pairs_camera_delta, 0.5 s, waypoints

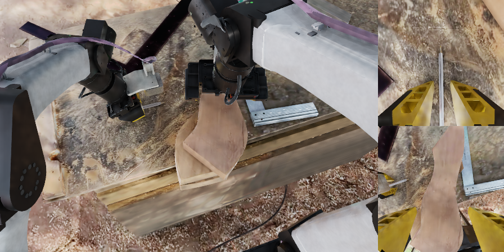R 67 -66 564, -1 20 98, 100 0 1, 94. L -125 -46 688, 39 33 86, 31 84 -46, 29. Camera 595, 1 -48 -87

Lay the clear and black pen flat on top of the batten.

R: position x=-2 y=-11 z=-1 rotation rx=+2.9 ry=-0.3 rz=+1.1 grip=+1 | L: position x=+0 y=+0 z=+0 grip=-1
